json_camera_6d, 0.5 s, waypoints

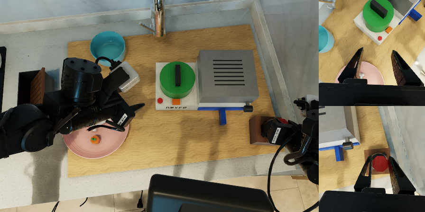R 312 45 580, 12 -38 92, 98 18 -5, 29. L -64 -19 548, 54 -22 81, 64 73 -22, 50. Camera 702, 0 -30 -95
{"right": {"position": [0.312, 0.045, 0.580], "rotation": [0.141, -0.908, -0.395, 0.983, 0.176, -0.054], "gripper": 0.029}, "left": {"position": [-0.064, -0.019, 0.548], "rotation": [0.544, -0.643, -0.540, 0.643, 0.732, -0.225], "gripper": 0.050}}

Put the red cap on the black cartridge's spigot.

{"right": {"position": [0.314, 0.050, 0.593], "rotation": [0.142, -0.907, -0.397, 0.983, 0.177, -0.053], "gripper": 0.000}, "left": {"position": [-0.064, -0.019, 0.548], "rotation": [0.543, -0.644, -0.540, 0.643, 0.732, -0.227], "gripper": 0.050}}
